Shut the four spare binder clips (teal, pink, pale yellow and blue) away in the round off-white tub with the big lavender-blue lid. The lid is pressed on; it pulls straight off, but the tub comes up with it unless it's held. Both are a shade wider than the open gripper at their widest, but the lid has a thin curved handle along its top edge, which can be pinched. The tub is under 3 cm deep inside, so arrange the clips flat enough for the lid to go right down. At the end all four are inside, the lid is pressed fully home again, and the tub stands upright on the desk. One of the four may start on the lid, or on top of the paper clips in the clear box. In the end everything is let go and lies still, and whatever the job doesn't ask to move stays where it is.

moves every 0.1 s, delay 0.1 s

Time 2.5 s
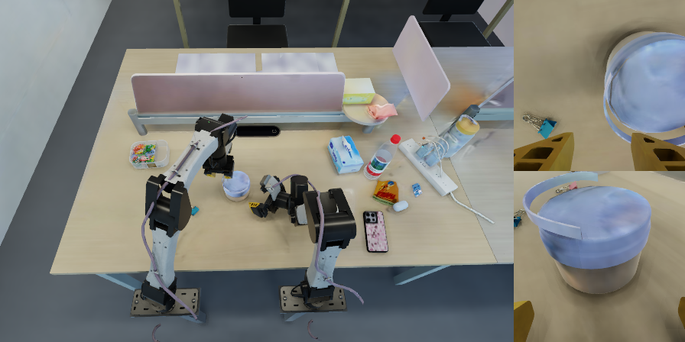C560 R499734365417537541545502589094 L468717371500600498599500490037

R498499499
hold
hold
hold
R496504503
R491507505501500501500
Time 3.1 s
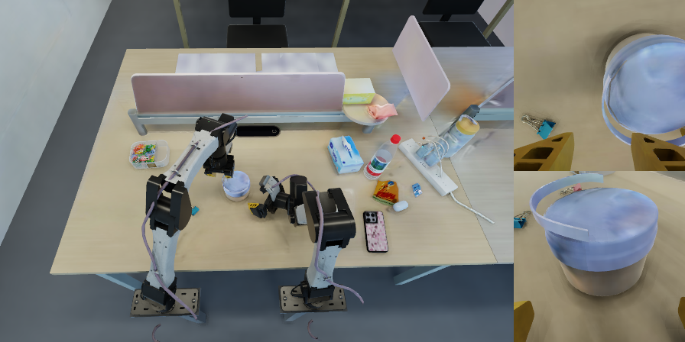C560 R499734364416536540543502590094 L469717371500600498599499490037

R483516508501501503500
R478520513501502504500
R477521515499503503500 L500503500
R479516518498503503500 L500505501
R482506520499504502500 L499510501
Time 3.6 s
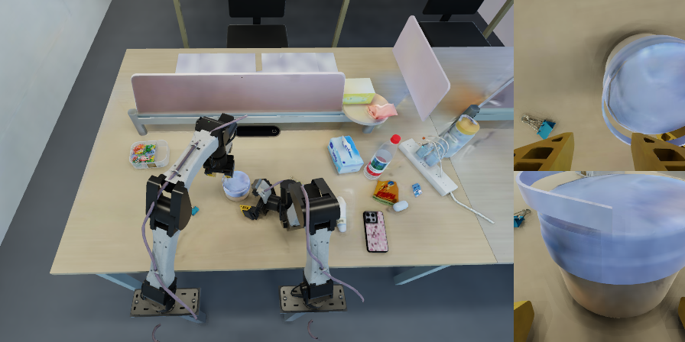C560 R490741365413531538540501591094 L469717371500600498599499490037

R484501520500504500500 L499516501
R487501516499504500500 L499520501
R489501514499504499500 L497523498497501501500
R495501511499503499500 L497522497497501501500
R498501509500503499500 L497519497497501501500
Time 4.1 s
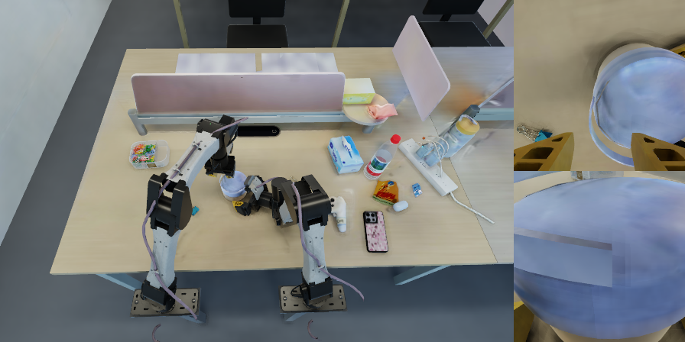C560 R484742370413529539541502591094 L469721373501600500599499490037

R500501508500503499473 L497517497497501501500
R500501508500503499473 L497517497
R500503507500502499480 L497518497
R500505507500502499480 L497517496
R500508506500502499480 L497515496
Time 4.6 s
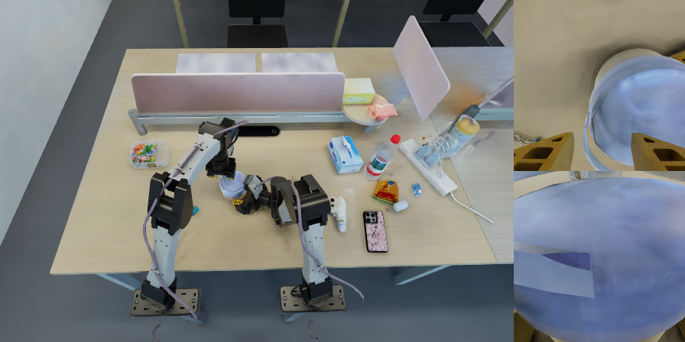C560 R483742370413529540542502591089 L469725374501600499599499490037

R501510505 L496513496
R502510504 L496511496
R502510503498502498490 L497510495
R502510503498502498490 L496510495
R502510503498503498490 L496510496
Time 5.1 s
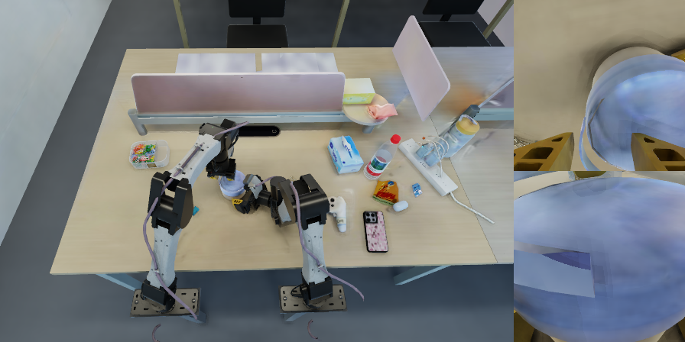C560 R483741371413528540542501591089 L469727374500600499599499490037

R503510503498503498490 L497506497
R503510502498502498490 L498504498
R502510501498502499490 L499504498
R502510501498502499490 L499504498
R502510501498502498490 L499503498
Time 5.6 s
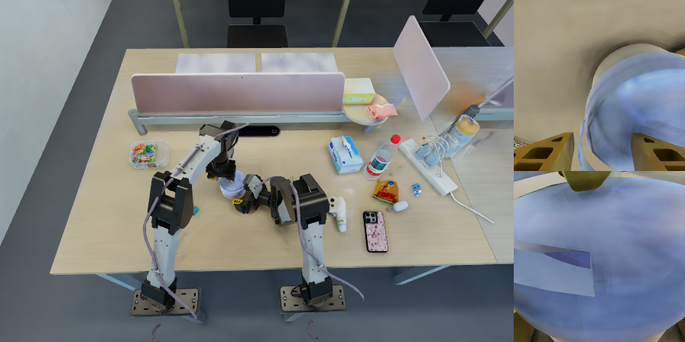C560 R483741371413528540542500591089 L469728373500600498599500489037

R502510501497502498490 L499504497
R502510501497502498490 L499503497
R502510501497502498490 L499503498
R502510501497502498490 L499503498
R502509501497502498490 L499503498
R502509501497502498490 L499503498
R502509501497502498490 L499503498
R502512501497502498490 L499503498499500500462
R502515501497502498490 L499503497499500500462
R502515501497502498490 L503501497498500499486
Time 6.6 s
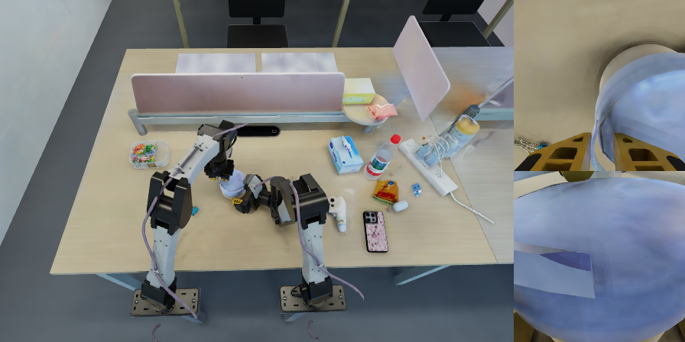C560 R483741371413527540542500591089 L467728374499600499599501490008

R503515500497502498490 L510495496
R503515500497502498490 L510490496
R503515500497502498490 L510484498
R503515500496502498490 L510481499
R503515500496502498490 L511479499
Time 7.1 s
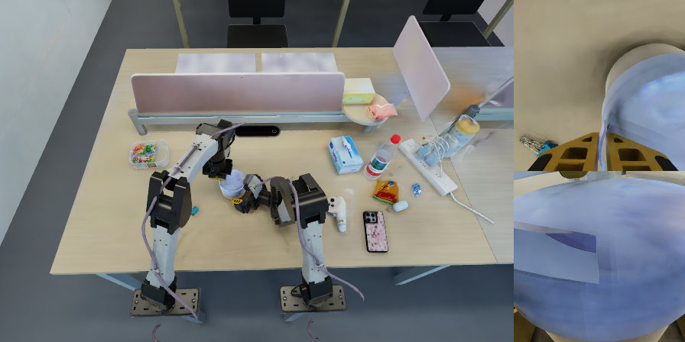C560 R482741372412526540542499591089 L466727374498600497599502490003

R503515500496502497490 L511480499502500497497
R504516500496502497490 L511481499502501497497
R504515500497503497490 L511481499502501497497
R504514500497503497490 L511481499502501496497
R504515500496503497490 L511481499502501496497
R504516500496503497490 L511481499502501496497
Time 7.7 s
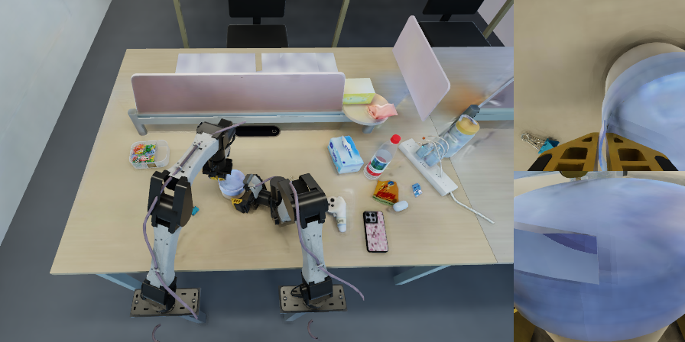C560 R482741371412526539541500591089 L466727374497600496599503490003

R504516500497503497490 L511482500503501496497
R505516501497504496490 L511484501503501496497
R506517502497504495490 L511485501503501496497
R506516502498505495490 L511487502503501495497
R506515502497505496490 L510494501503501495497
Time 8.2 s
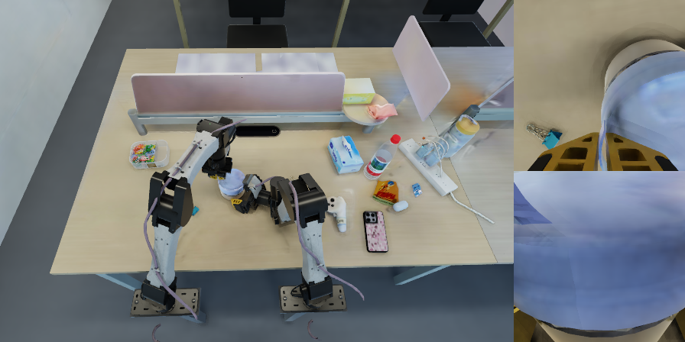C560 R482741371411525538540499592089 L465723373496600496599504490003

R505515501496504497490 L509499499501501496497
R505515500495504497490 L508500498500501497497
R505515499495503497490 L508500498500500497497
R505514500495503497490 L507500498500500497497
R504514500495503497490 L507500498500500497497
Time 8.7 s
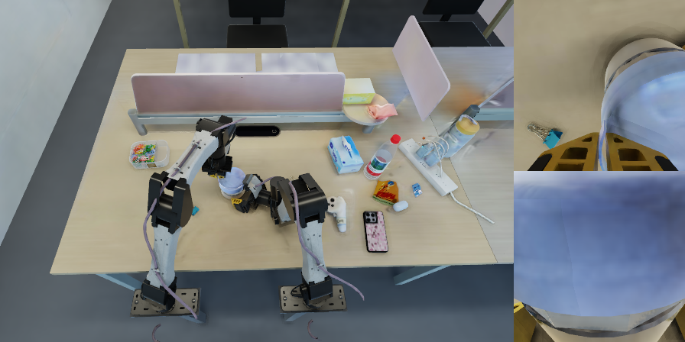C560 R482741372412525540541498591089 L466722374496600497599503490003

R504514499496503497490 L506500497499501497497
R504514499496503497490 L506500497499501497497
R503514498496503497490 L506501497
R504514498496503497490 L506500497
R504514498495503497490 L506500496
R504514498495503497490 L506501497
R503514498496503497490 L506501496
R504514498495503497490 L506501496
R504503498495503497490 L506500496
R503493498496503497490 L506500497
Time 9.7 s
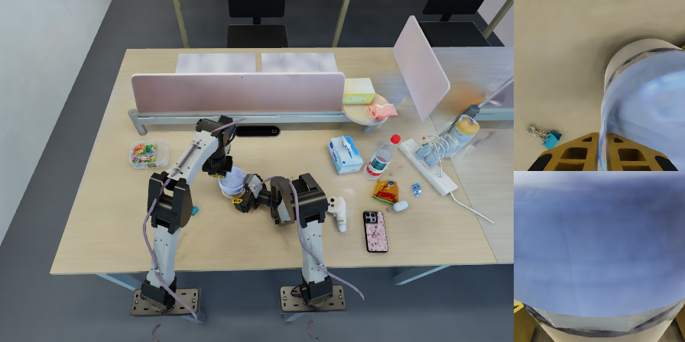C560 R482741372412526540541499591089 L466722374497600498599503490003

R503493498496502498514 L506501496
R502493499499502499506 L505500496
R502494499500502499505 L505500495
R501494499 L504500495
R501494499 L504500495
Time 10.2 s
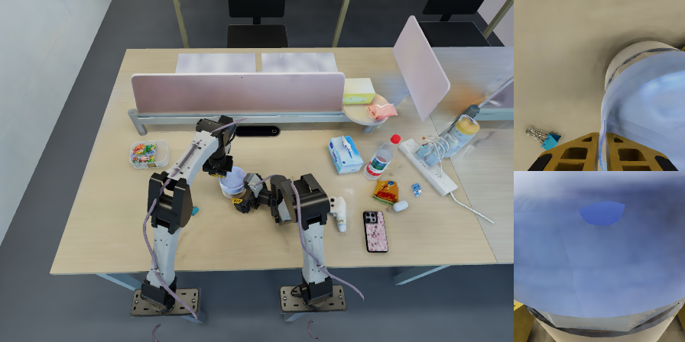C560 R483741372413529540542502591093 L466722374497600499599503490003

R501494499 L504500495
R505494497 L504500495
R508494495 L504500495
R518489491 L504500496
R526485487 L502500497
R536473483 L498495499
R541462481 L490491502500498503497
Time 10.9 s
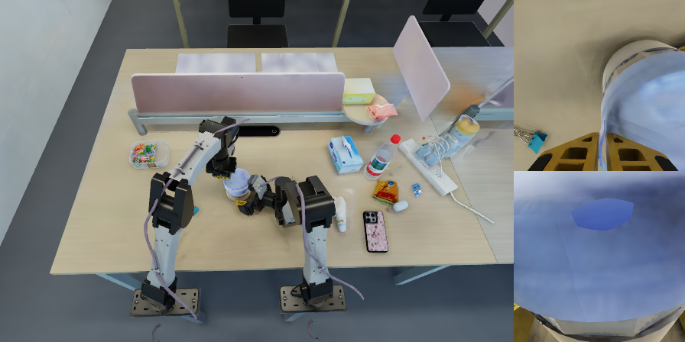C560 R488741368414531540544505590093 L472723372503600496599496488003

R540456482499500500500 L483481507502497506497
R536450486497501500500 L476475513505497509497
R528460491489505500492 L468476512507496511497
R523471496482509499492 L463480506507496513497
R520479503476514498491 L453489488505496514497
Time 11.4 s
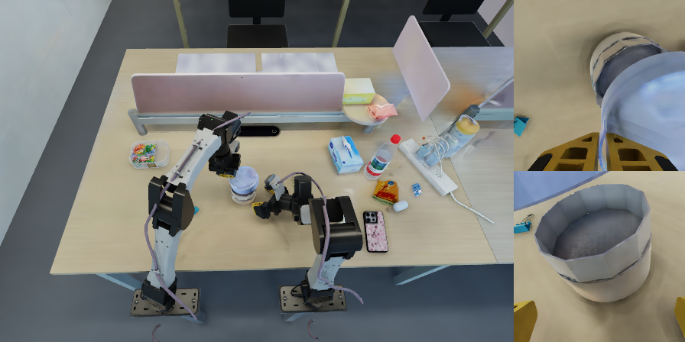C560 R503734360418545536551527582088 L477712368513599494598487486003

R521479511475519496494 L444497473503496515497
R522479516476524495491 L437507459502496515497
R523481516475528493494 L435513455502496515497
R525484515475532492492 L433516453501495516497
R525484515475534491494 L432517453501495516497
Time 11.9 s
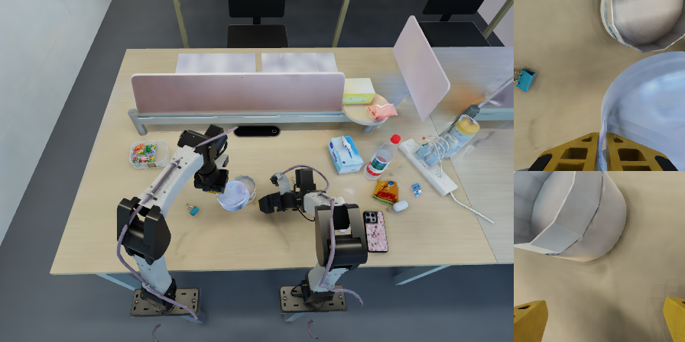C560 R510735357432569525571554545074 L467707347514599496598486485003

R525485516477537491491 L436520457501495516497
R524485516479538490493 L439523461501496516497
R523488513480540489491 L448533477501496516497
R522491511480542488494 L455542490500496516497
R523494511481544487491 L461550500498495517497
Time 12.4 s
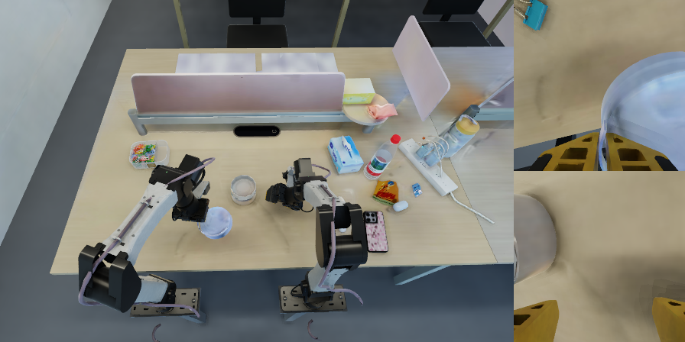C560 R519735357454587519587548488059 L456712327515599499598485485003

R524496510483545486494 L464553503497495517497
R524496510486547484491 L465544505498495517497
R524495510488547483494 L465536504497495517497
R525495510492549482491 L465526505497495517497
R526495510494549481494 L465521506497495517497
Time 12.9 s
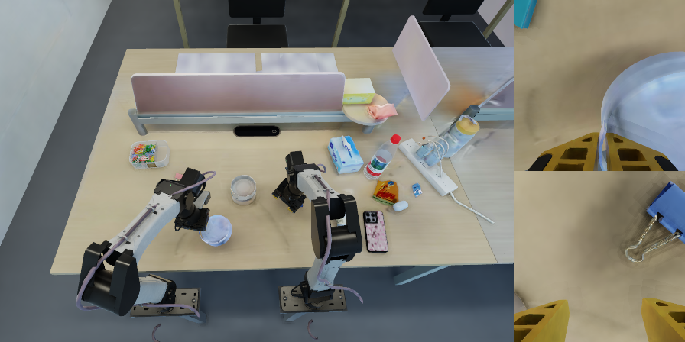C560 R526737356482598508572519433045 L455725326515599500598485484003

R525495509497548480492 L465518506497495517497
R524495509500546479495 L465518506497494517497
R519494509503537483500 L465518506497494517497
R516493510506529486500 L465518506497494517497
R511491510506518491500 L469514505498496516497
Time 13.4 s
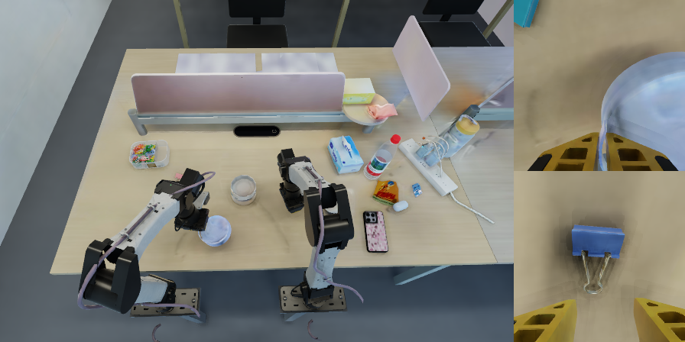C560 R533739355509600499531496405036 L453727326514599498598486486003

R507491509506510495500 L474508505500498515497
R504490508505505497500 L479504505502499513497
R503490507505503498500 L483502505502499511497
R502491508505502499500 L486501504502500509497
R501491507504501499500 L489501503502500506497
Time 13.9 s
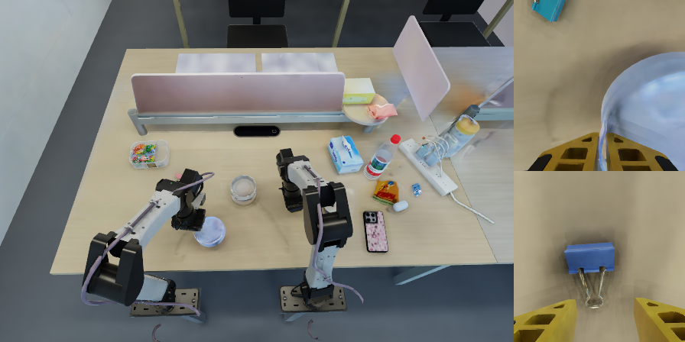C560 R535739356515599499519496402036 L449730327505600496599494489003

R501491507504500499500 L493500502501500504497
R501492505504500500500 L496500501
R500494503
R500495502
R500495501
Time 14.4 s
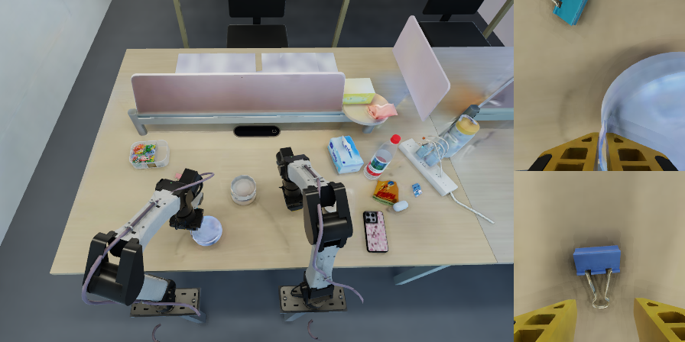C560 R536738357516599501518498402036 L446730328500600497599499489003

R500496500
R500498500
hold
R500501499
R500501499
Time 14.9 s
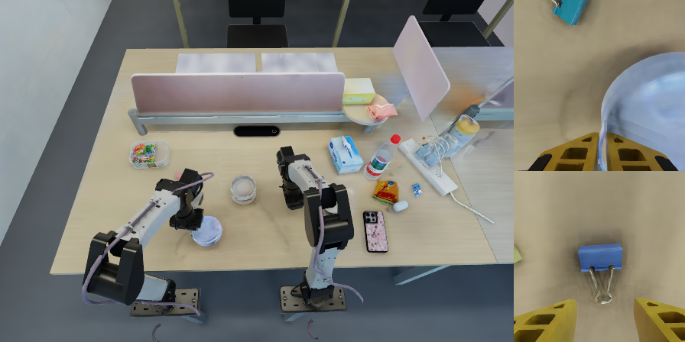C560 R536737358515599503518500402036 L446730328500600497599499489003

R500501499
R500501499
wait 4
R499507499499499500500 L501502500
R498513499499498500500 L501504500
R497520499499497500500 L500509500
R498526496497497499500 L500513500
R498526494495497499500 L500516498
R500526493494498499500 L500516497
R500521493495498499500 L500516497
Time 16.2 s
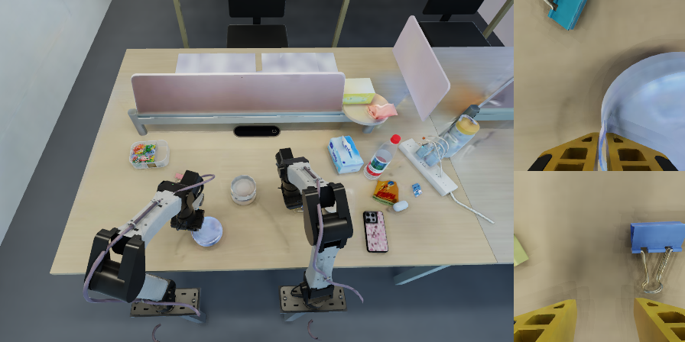C560 R535740360514599507519504402036 L446733328500600498599499489003

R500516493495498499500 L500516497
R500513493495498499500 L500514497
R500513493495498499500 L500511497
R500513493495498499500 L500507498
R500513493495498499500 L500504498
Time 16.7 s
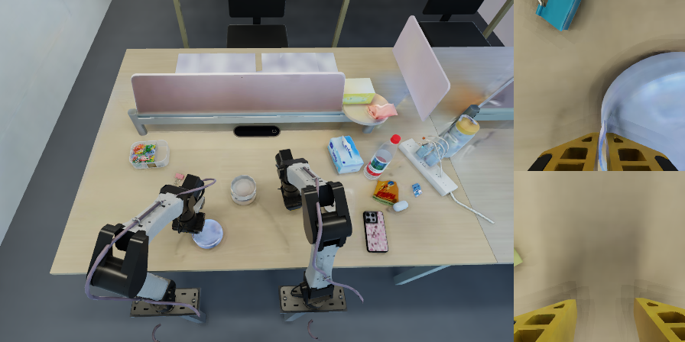C560 R535742360515599506519503402036 L446738328500600497599499489003

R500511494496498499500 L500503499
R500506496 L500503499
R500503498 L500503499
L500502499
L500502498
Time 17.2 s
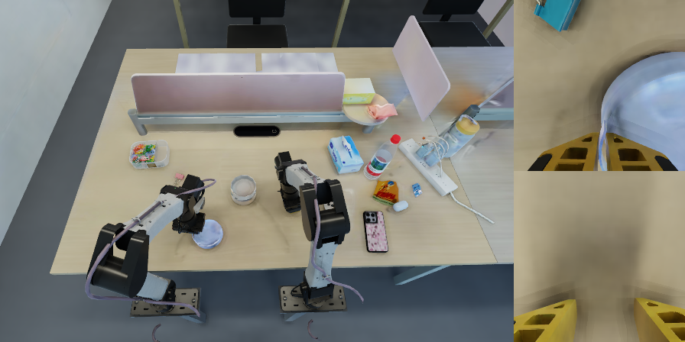C560 R535745358515599503521499402036 L446739328500600497599499489003

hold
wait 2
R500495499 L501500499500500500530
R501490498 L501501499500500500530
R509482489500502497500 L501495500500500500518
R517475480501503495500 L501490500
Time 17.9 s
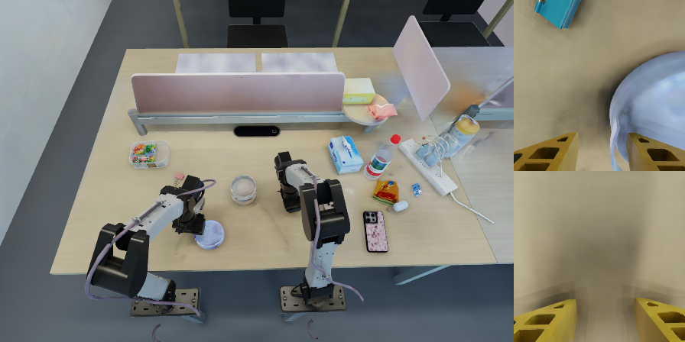C560 R535745358516599502521499402036 L446739328500600497599500489031

R530473466504506490500 L501478501
R540475459507508487500 L502465503501499499500
R538479465507509487500 L502461519505491498500
R533483476507509489500 L501463530507483496500
R522486491506507493500 L496476536503469496500
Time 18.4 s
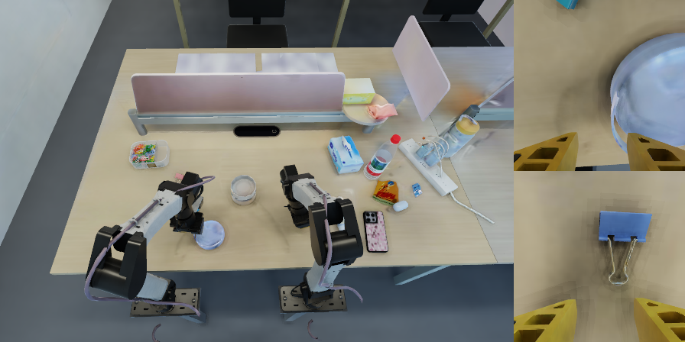C560 R544740341527596500519495402036 L445733327500600493600500492032

R514488499506506495500 L493488539499459495500
R509489503505505497500 L492500541495452496500
R507489503505504498500 L492503542494449496500
R506489504505504499500 L493509542494449496500
R506490503505504499500 L493513540493450497500
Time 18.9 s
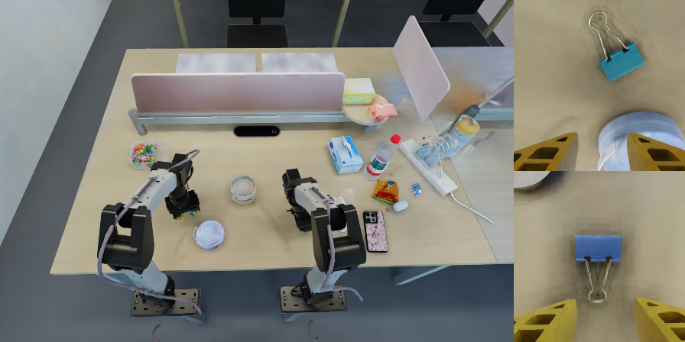C560 R547739339532595501516495401036 L441733342508599490591497542032

R505491504504504499500 L496512532494459498500
R503495502502503500500 L498508527496468499500
R501497502 L500500519500480500500
R500498502 L501496515502488500500
R500498502 L501494512503493500500
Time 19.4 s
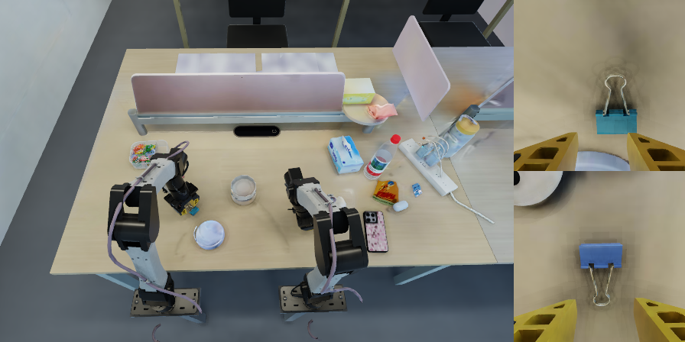C560 R549737339532595503513499401036 L439739349514598485566502575032

R499498502 L500494512503495500500
R499498502 L500493511503497500500
R499498502 L500494511502497500500
R499498503 L500495508
R499498503 L500497504
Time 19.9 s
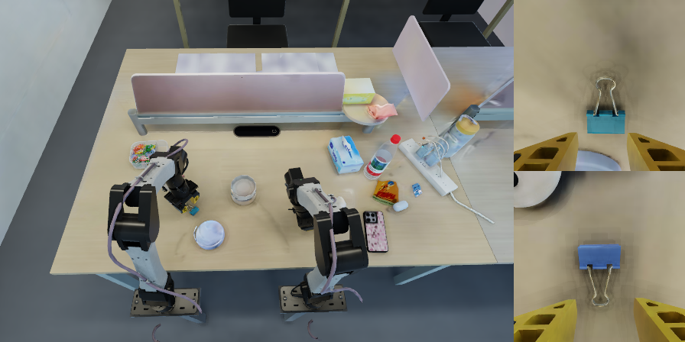C560 R549737339532595503512499401036 L440738351515598488563500578032

R499499502 L500499501
hold
hold
hold
hold
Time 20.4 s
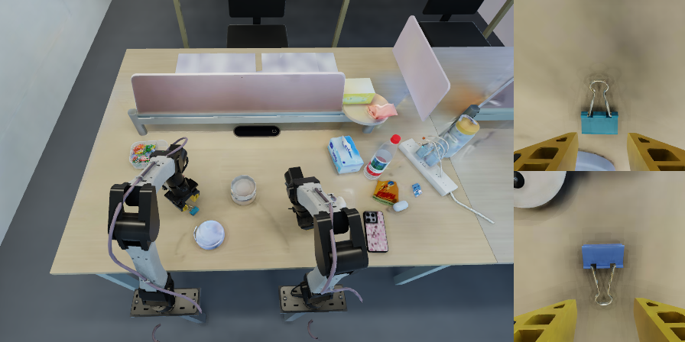C560 R549737340532595504512500401036 L440738353515598489562500579032

R501506500 L498506499
R502512499500501500500 L495512498
R503518498 L495519497500500500500
R503525495 L496524495
R504528491495501499500 L499524491497501500500
R504527488493500499500 L500521490496501500500
R503521488494500499500 L500514491497501500500
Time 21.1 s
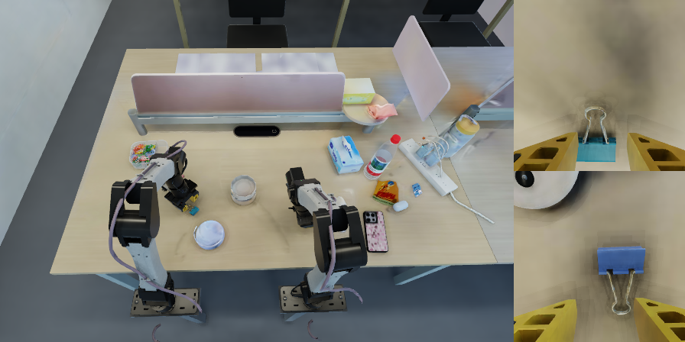C560 R549740343531595508511504401036 L438743354515598490560499580032

R502516488494500499500 L500509491
R501514488495500499500 L500507491
R501514489495500499500 L500507491
R502514489495500499500 L500507491
R501514489495499499500 L500507491
R501511490495499499500 L500505493
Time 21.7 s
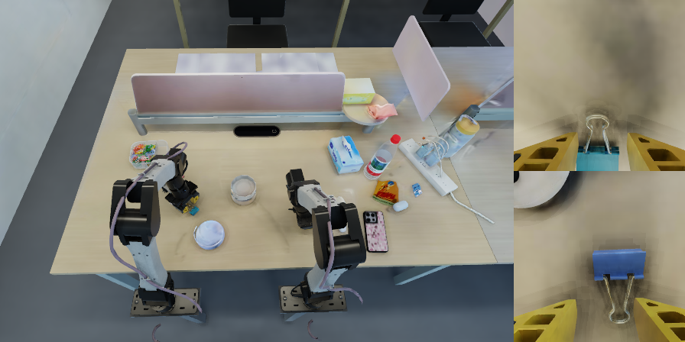C560 R550743342532595506510502401036 L438745353515598489560500580032

R501506495 L500503496
R500502498 L500502498
hold
hold
hold
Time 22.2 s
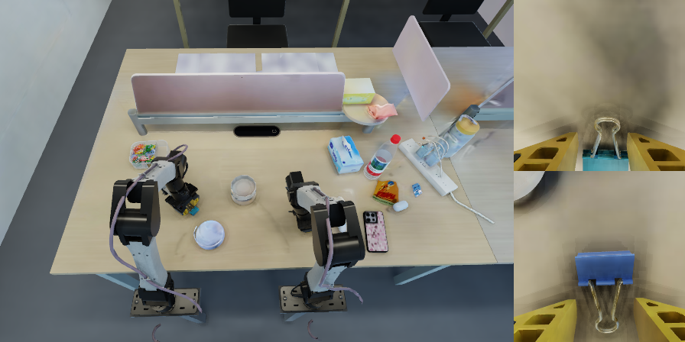C560 R550745340532595503510500401036 L438746352515598488560501580032

hold
R501501499500500500472 L500500500500500500476
R501501499500500500472 L500500500500500500476
R500501497499500500488 L500500500500500500490
R500501498499500500494 L500500500500500500494
R500501498499500500495 L500500500500500500494
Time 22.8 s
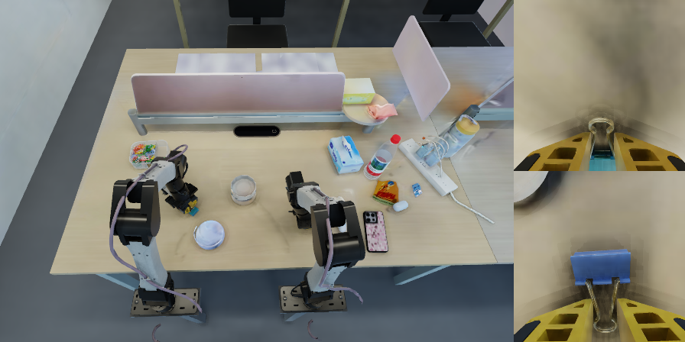C560 R550745340532595504510500401014 L438746352515598488561501579014

R500501498499500500495 L500500500500500500494
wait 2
R500497499 L500495500
R500493499 L501490500501501500490
R500479499 L508477503504508499490
R499465501 L516464506507516499490
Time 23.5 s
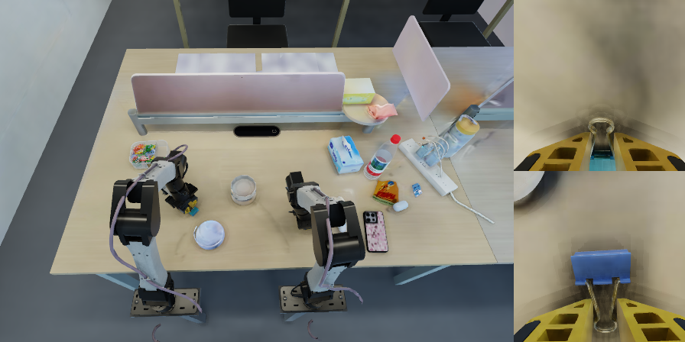C560 R550745338533594501510497401014 L438746351515598487561501579014

R497446513506500501490 L528450514513528498490
R496431523511500502490 L540439523520538497490
R496429524512500502490 L546436524523544497490
R497433520511500502490 L546437521523546498490
R497447517510500501490 L546441519522548500490
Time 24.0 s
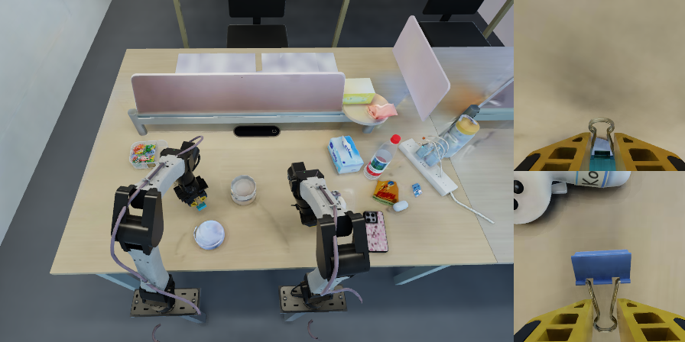C560 R551727336533594495510491401014 L450732354514599493586491550014

R498458515510500501490 L545444518522548502490
R498471513508500501490 L544455517522549504490
R498478511508500501490 L543464516522549505490
R498482511508500501490 L542473515522549507490
R498483510508500501490 L543478517523548508490
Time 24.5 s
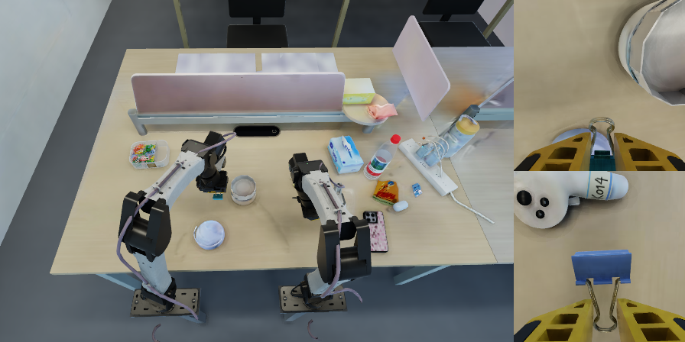C560 R550719338533594497511493401014 L469720358514599505598487487014

R499483510508500501490 L541482517521546509490
R499483510508500501490 L538486516519543510490
R499485508506500501490 L529491515515534509490
R499490505504500500490 L521494512512525508490
R500496502 L512493510509515505490
